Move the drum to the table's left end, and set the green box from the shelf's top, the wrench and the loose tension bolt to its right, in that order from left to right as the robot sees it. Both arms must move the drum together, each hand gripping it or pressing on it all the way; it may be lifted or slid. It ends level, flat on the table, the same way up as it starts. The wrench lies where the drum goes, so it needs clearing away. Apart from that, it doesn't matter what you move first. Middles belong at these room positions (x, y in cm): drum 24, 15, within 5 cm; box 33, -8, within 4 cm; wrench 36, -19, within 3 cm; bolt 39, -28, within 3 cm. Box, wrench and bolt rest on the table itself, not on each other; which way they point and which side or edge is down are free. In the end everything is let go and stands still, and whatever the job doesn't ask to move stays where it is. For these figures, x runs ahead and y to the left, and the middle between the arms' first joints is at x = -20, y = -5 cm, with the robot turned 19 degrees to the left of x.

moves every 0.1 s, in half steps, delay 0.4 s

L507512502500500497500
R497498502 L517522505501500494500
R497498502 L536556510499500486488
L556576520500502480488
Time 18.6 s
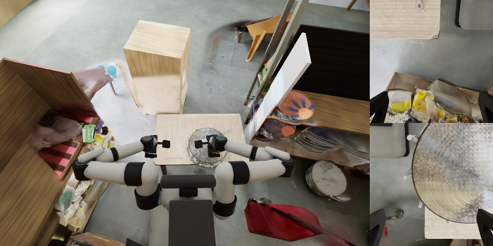C560 R548785367499600501494499600089e607699316 L458785365497600501505502400089e407698310

L569598517499502476482e516576543
L577606514499502473490e521582540
L577604521499504473482
L581608516498504471489
L573596519500502474484
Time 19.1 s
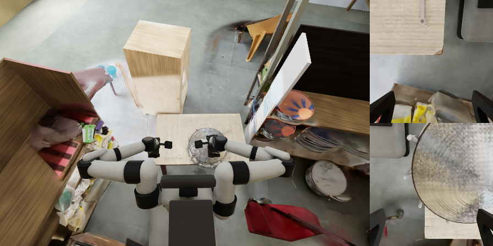C560 R548785367499600501494499600089e607699316 L464797368506600501505501400074e408707314

L569590517499500476492
L551562513501500482492
L537538512501500489500
L522516506501500494500
L511502511
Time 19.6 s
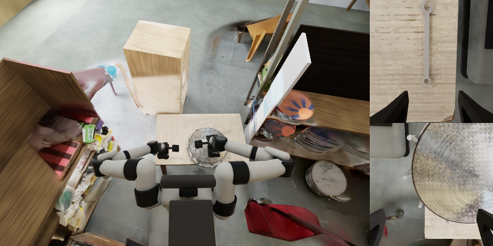C560 R548785367499600501494499600089e607699316 L480822372527596500503499400046e414726320

L506496508
L505496509
L503496508
L504496505
L504498505
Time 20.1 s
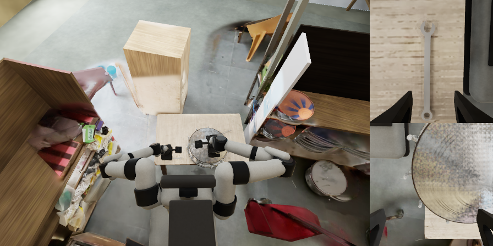C560 R548784367499600501494499600089e607699316 L485830372532595499503498400041e417735321

L502498503
L504498502
L502498503
L504498505
L504498505
L504498505
L504498505
L504498505
L502498503
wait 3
L504510505
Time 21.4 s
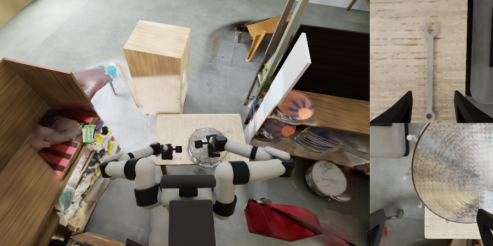C560 R548784367499600501494499600089e607699316 L486830373533594500503498400041e418735321

L509520508502502499500
L515532516
L520540515499504498500
L514532505
L508522494
L500516487
L496516488
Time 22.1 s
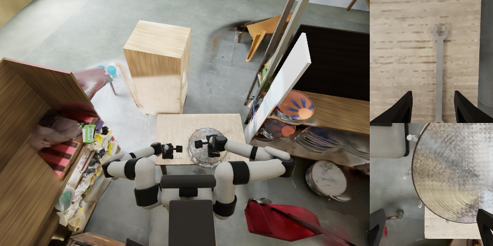C560 R548784367499600501494499600089e607699316 L487834377533594501502501400041e420738322

L497512490
L494512489
L494510489
L494510489
L496510488498500501460
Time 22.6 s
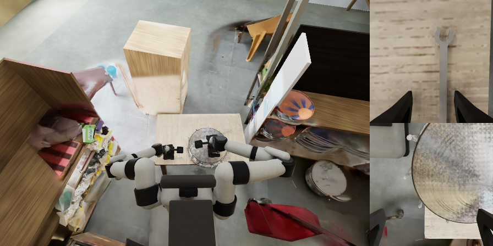C560 R548784367499600501494499600089e607699316 L488838376534594501501500400041e422741323

L497510490498500501460
L497508490496500501474
L494508489496500501494
L494510489496500501495
L494510489497500502495
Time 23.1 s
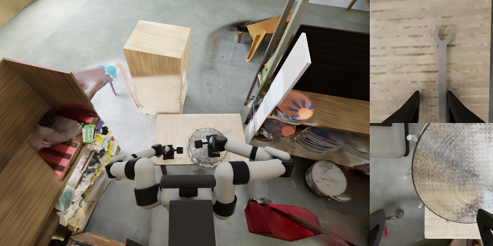C560 R548784367499600501494499600089e607699316 L488839376534594501501501400017e422741323

L496500488
L494490489
L495468491
L497448490
L495452497
L492470493
L493490488
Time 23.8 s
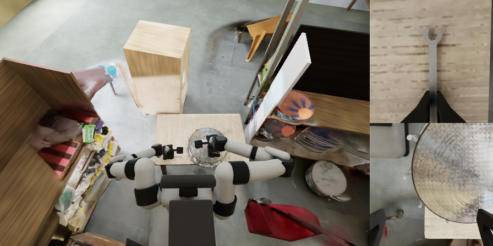C560 R548784367499600501494499600089e607699316 L488838376534594501501501400007e422741323

L496500485
L498502484
L497502487
L497502487
L497502487
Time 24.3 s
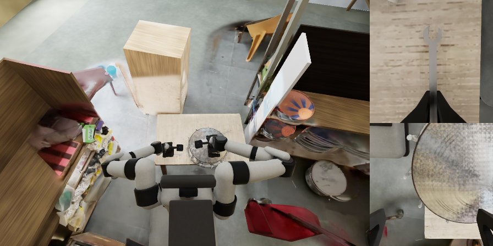C560 R548784367499600501494499600089e607699316 L488830377534594503501502400007e419736323

L497502487
L497502487
L498502491
L499500496
hold
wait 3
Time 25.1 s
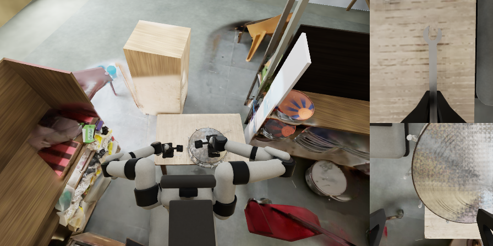C560 R548784367499600501494499600089e607699316 L487830376533594501501500400006e419735322

hold
L492498496499506498495
L482498494500512500495
L453496489502530499495
L430496481501544502495
L401498481501552504495
L396498477502556503495
L413504479501550502495
L426514484500542503495
L459534494501524502495
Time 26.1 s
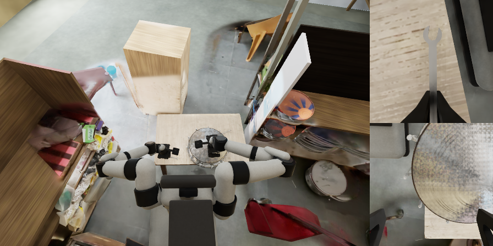C560 R548784367499600501494499600089e607699316 L480828371534594491476500403006e415730321

L482550504503506500495
L504546502
L513534497
L511514507
L503504513
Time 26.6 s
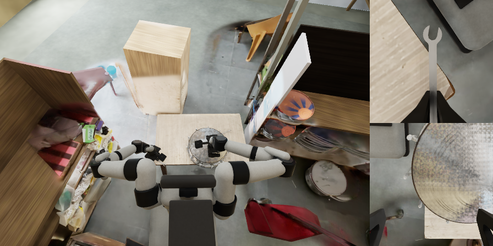C560 R548784367499600501494499600089e607699316 L461832367527594480445498416006e412725319

L504500512503500498515
L503500510503500498515
L505500509503500498513
L505500509
L505500509
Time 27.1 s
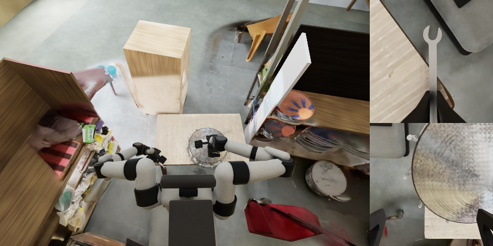C560 R548784367499600501494499600089e607699316 L462838365527594479445497416007e414730319

L505500509
L505500509
L505500509
L505500509
L502500506
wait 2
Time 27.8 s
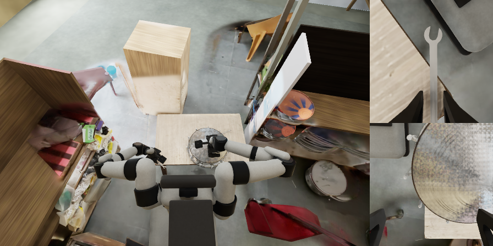C560 R548784367499600501494499600089e607699316 L462838365527594479445497416019e414730319

hold
R512510503501502504500 L498482504
R525518506500506510500 L498462504
R558540513501514524488 L515436509498492497500
R587558521503520533488 L528424519498482494500
R622578519501526537481e515478450 L567442527493464485509
R624584515501526540489e509496473 L598464538492450476509
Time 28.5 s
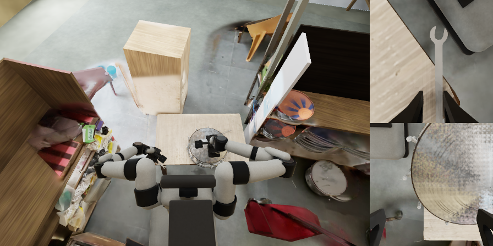C560 R548785367496600501494498600089e608698315 L463836366529594481445500416019e414729320

R623580521502526542481 L619476544491444472511
R616580521502526544489 L637470548494444469507
R608576517502524542484 L626470544493450472509
R592574514501520537491 L612474539492454473506
R551554506499512528491 L578484525494468482505
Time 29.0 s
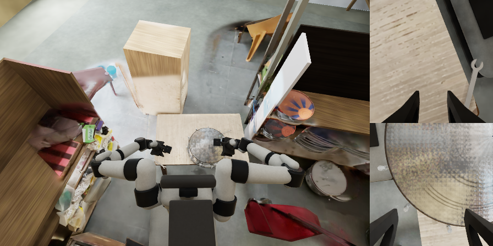C560 R570800374465593508511496599062e612697306 L476823375544589489472502404028e413726320

R525538503499508521500 L554490511496480488500
R502516499500502513500 L524496502498490494500
R499504506 L510498500
R496500501 L505498496
R497498502 L503498498
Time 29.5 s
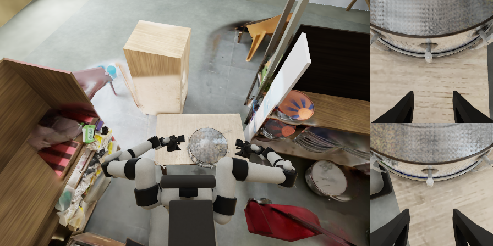C560 R594815378442579518530500596041e613711309 L501817386562578507510500401038e419736323

R497496502 L503498498
R497496502 L503498498
L505498496
L505498496
L503498498
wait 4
R490504503500498500500 L507506502500504500500
R481512502500496500500 L513512507500506500500
R469524506500494500500 L523524513500506500500
R463534508 L529532511499506498500
R465542507 L535538503
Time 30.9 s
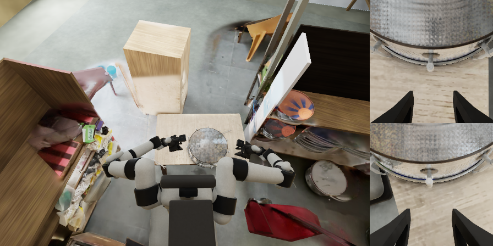C560 R595816379439577519530501595040e612715310 L504817387563577508513500401039e421738324

R471546505 L536540497
R482538506 L529532498
R486530508 L523526500
R497518505500502497460 L511514501500502500462
R504512502500502497460 L503506500500502500462
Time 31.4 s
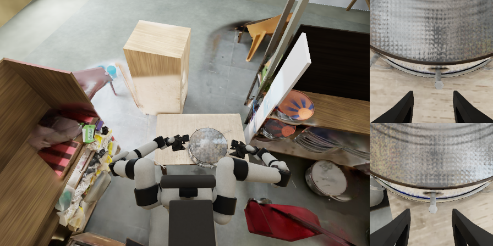C560 R586822380437576516526501597040e611720311 L509823389563577507511500401039e426743326

R506508501500502497474 L497502500500502500475
R504508499499502498491 L496502501500502503492
R505508496498500497491 L496502501500502503492
R505508496498500497491 L497504500498502501492
R505508496 L496504498
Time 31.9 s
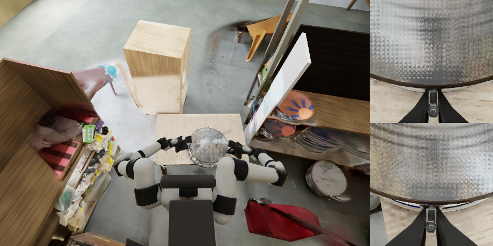C560 R583825382437576517526500596009e610724313 L514827389564577506510500400009e430747327

R505508496 L496504498
R505508496 L496504498
R505508496 L496504498
R505508496 L496504498
R503508495 L496504498
R503508495 L496504498
R503508495 L496504498
R503508495 L496504498
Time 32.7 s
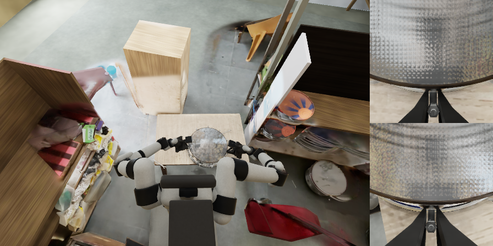C560 R583825382438576517527500596009e610724313 L514827389564577506510500400009e430747327

R503508495 L496504498
R503508495 L496504498
R503508495 L496504498
R503508495
R503494495 L500488500
R503480495 L500474500
R491462502 L489456506
R482446509 L477440516
R452454533 L449450535507500499492
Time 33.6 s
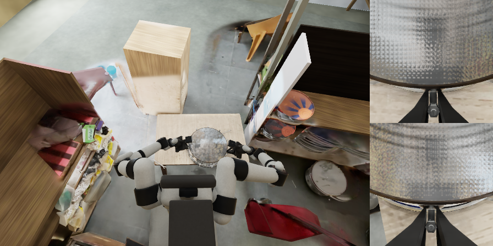C560 R583825382438576517527500596009e610723313 L514827389564577505509499400009e430746327

R429472545 L427464552509500498492
R413486548 L406480555507498499492
R409492546 L404484550
R409490546 L408482551
R409488549 L409480556
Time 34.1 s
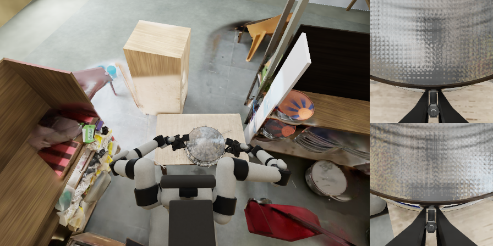C560 R576820383438577515527503596009e610719313 L507821390563577504509497400009e426742327

R407488550 L408478557506500498492
R407488550 L408478557507500499492
R407488547 L406478555506500501492
R407488547 L409478556
R419494543 L424486552507500499492
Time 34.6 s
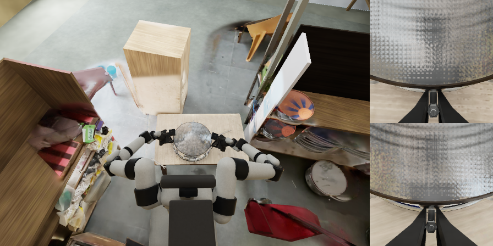C560 R553820392438577515527503596009e606725319 L484822399564577503509497400009e421738326

R436500538 L439494545507498499492
R467514526 L469508532507498499492
R489524519 L493518523
R504524512 L505516516
R506516508 L505510516
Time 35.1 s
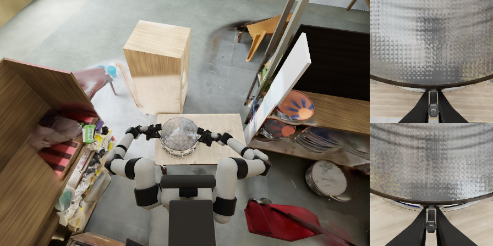C560 R532821401438577515526503596009e598733327 L462822408563577503509497400009e422738328

R502506503501500502526 L504498515504500499526
R501502502501500502526 L500496510502498499526
R502500499501500502522 L502494506502498499522
L506492508
R500496503 L506494508
